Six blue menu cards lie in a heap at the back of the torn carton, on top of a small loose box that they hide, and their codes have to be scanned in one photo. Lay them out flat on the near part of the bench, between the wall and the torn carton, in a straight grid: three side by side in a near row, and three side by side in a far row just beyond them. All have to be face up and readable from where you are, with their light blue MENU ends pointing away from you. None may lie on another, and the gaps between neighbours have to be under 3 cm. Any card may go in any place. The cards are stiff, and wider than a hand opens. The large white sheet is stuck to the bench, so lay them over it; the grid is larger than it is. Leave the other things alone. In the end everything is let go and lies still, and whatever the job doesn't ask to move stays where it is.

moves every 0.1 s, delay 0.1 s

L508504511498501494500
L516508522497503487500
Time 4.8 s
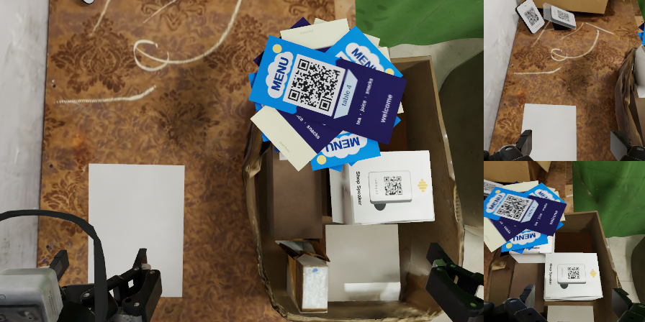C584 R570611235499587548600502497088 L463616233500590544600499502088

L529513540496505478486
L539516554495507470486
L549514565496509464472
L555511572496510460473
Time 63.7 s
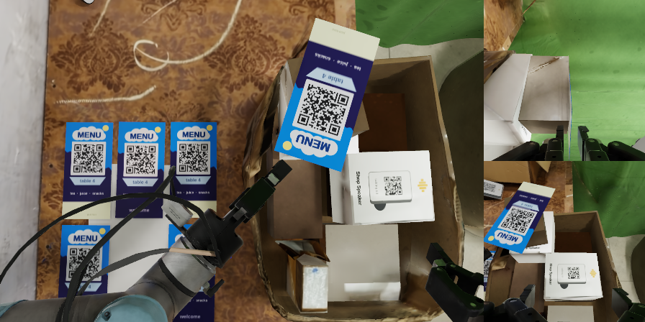C584 R570611235499587548600502497088 L521639261570500571499400501019

hold
hold
hold
hold
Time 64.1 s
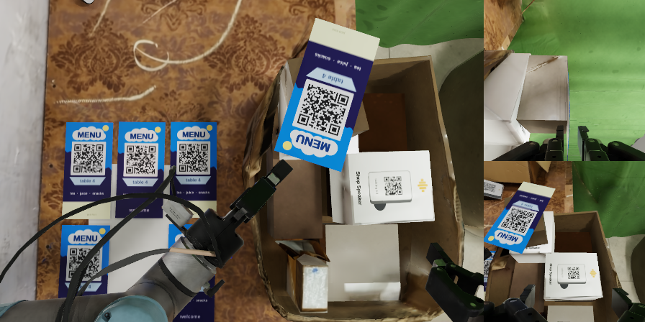C584 R570611235499587548600502497088 L521639261570500571499400501019

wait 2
L507501509
L515501517
L519501520
L519500520
L515500515501500501493
L512500511501500501493
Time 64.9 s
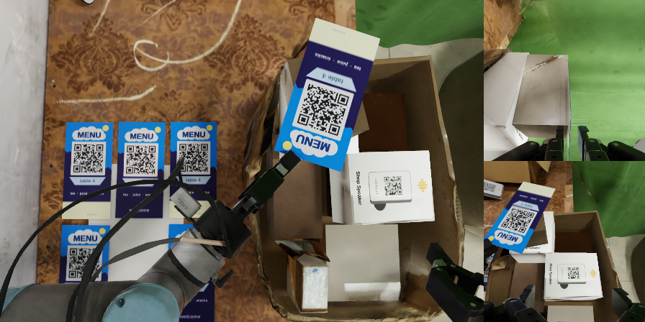C584 R570611235499587548600502497088 L526639266570500571499400501019

L508500507501500500493
L505500505
L503500503500501500487
L502500502500501500488
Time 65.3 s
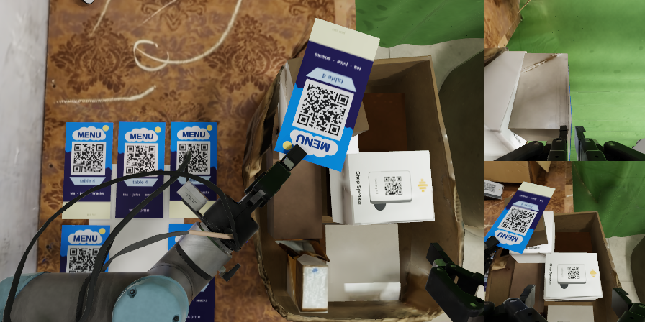C584 R570611235499587548600502497088 L527639267570500571500400500012

L501500501500501500488
hold
hold
hold
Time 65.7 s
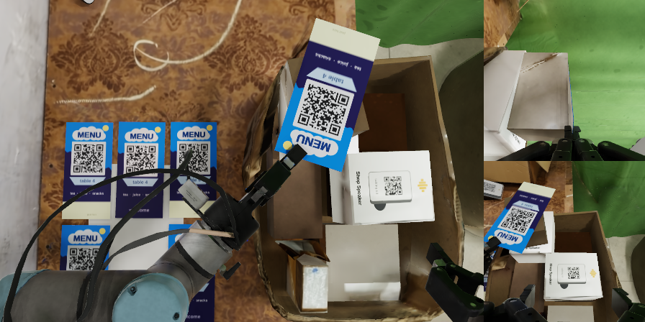C584 R570611235499587548600502497088 L528639267571500571500400500002

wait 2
L500496500
L500491500
L500483500
L500475500
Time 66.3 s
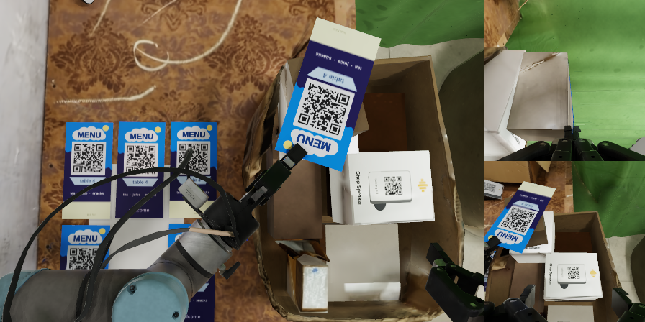C584 R570611235499587548600502497088 L528638268571500571500400500002

L511476492500506501498
L521479484500513502498
L533486471501523503498
L542492461502531504498
